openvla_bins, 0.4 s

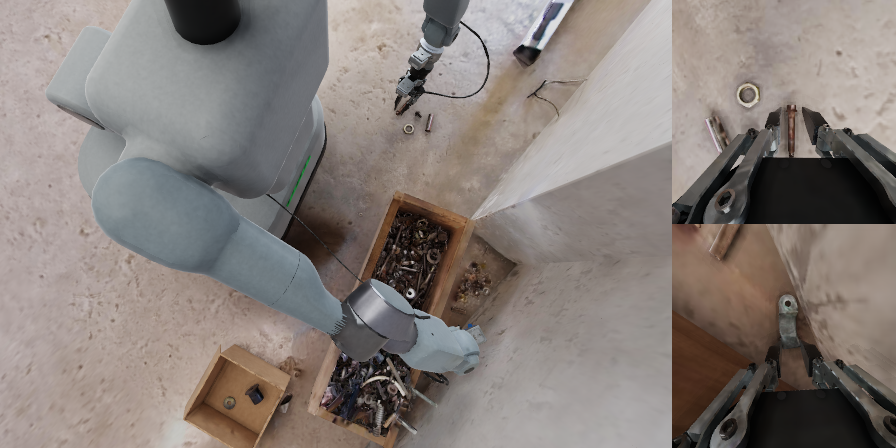R 309 380 1055, 10 31 95, 41 86 -32, 27. L 224 -402 1188, -24 50 83, -77 -62 15, 29. Camera 1121, 0 -15 -99

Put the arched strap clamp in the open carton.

129 126 126 127 127 128 24 128 127 120 128 128 128 72
